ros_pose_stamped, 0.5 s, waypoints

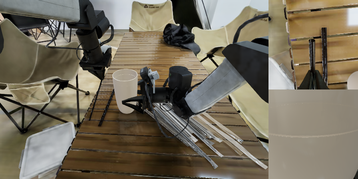R 403 94 70, -2 100 -5, 100 1 -1, 78. L 473 209 101, 25 -2 -97, -3 -100 1, 4. Camera 10 16 387, 80 11 -59, 12 -99 -2
right_pose: {position: {x: 0.4030, y: 0.0944, z: 0.0699}, orientation: {x: -0.511, y: -0.512, z: -0.481, w: 0.495}}
right_gripper: {position: 0.0775}
left_pose: {position: {x: 0.4733, y: 0.2091, z: 0.1008}, orientation: {x: 0.992, y: -0.015, z: 0.127, w: 0.008}}
left_gripper: {position: 0.0044}

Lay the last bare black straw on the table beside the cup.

right_pose: {position: {x: 0.4028, y: 0.0944, z: 0.0699}, orientation: {x: -0.511, y: -0.512, z: -0.481, w: 0.495}}
right_gripper: {position: 0.0717}
left_pose: {position: {x: 0.4797, y: 0.2090, z: 0.0988}, orientation: {x: 0.992, y: -0.003, z: 0.123, w: -0.003}}
left_gripper: {position: 0.0027}
